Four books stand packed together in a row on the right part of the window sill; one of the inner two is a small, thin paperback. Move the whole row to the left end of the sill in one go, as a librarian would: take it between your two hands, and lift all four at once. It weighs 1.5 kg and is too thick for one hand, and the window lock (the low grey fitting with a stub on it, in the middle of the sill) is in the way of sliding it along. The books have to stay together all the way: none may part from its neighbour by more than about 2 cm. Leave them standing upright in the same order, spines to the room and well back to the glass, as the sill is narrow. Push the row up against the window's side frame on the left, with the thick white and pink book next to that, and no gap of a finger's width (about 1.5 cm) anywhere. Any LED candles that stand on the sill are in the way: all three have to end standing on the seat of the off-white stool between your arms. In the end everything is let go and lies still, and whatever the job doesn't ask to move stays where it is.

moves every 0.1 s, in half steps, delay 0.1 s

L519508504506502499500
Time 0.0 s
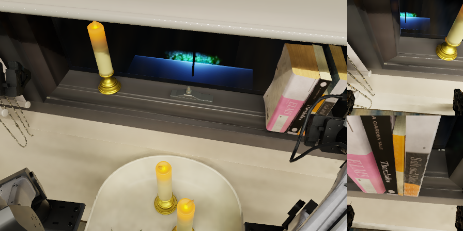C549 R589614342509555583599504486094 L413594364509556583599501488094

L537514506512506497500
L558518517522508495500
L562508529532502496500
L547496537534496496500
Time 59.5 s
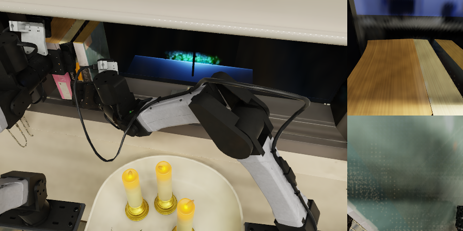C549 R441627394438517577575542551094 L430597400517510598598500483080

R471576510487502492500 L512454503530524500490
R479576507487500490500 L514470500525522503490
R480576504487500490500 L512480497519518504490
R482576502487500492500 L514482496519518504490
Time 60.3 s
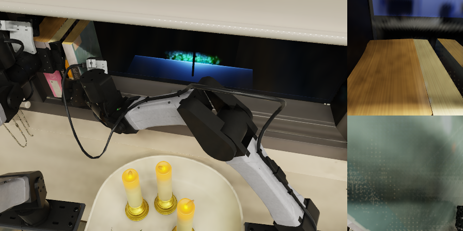C549 R435627397440518578576542549094 L423598403519510598598499481080

R482574502487498494500 L511514495504514503490
R484574502487498494500 L511516495502514504490
R484574502487498494500 L512522497500514504490
R484574502487498494500 L512526497498512504490
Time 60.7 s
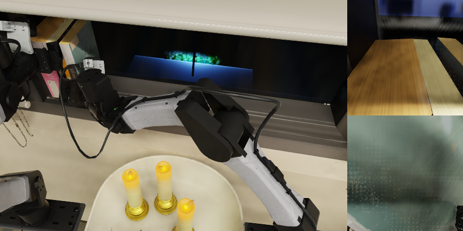C549 R433627397440518578577542549094 L422598403519510598598498481080

R486574502487498495500 L512528497498512504490
R490574501487498494500 L516528496498512504490
R490574501487496495500 L516528496498512502490
R490574501487496495500 L516528496498512502490
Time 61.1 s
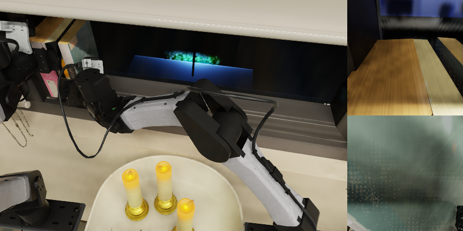C549 R432627398441518578577542549094 L421598403519510598598499481080

R490574501487496495500 L515528494498512502490
R492574501487496494500 L515528494498512502490
R492574501487496494500 L517526494498512502490
R492574501487496494500 L517526494498510502490
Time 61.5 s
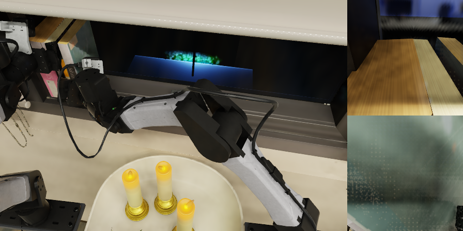C549 R432627398441518578577542549094 L421598403520509598598499480080

R492574501487496494500 L516524496496510502490
R492574501487496494500 L514524496494508501490
R492572499487496494500 L514524496494508501490
R494574499487496494500 L516524496494508501490
